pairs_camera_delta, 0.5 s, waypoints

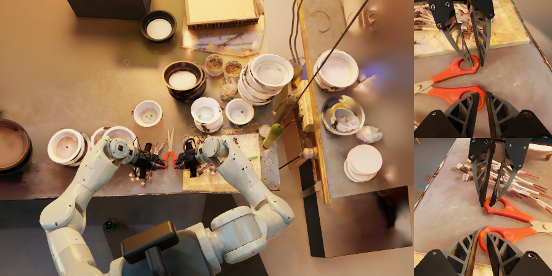R -121 117 1405, -67 33 66, -17 -94 30, 10. L -190 119 1405, 64 32 70, -15 94 -30, 8. Camera 1377, 0 -31 -95

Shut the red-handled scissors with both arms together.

R: position x=-6 y=+10 z=-3 rotation rx=+0.0 ry=+2.2 rz=+6.5 grip=-6 | L: position x=+9 y=+8 z=-3 rotation rx=+0.1 ry=-1.2 rz=-3.4 grip=-6
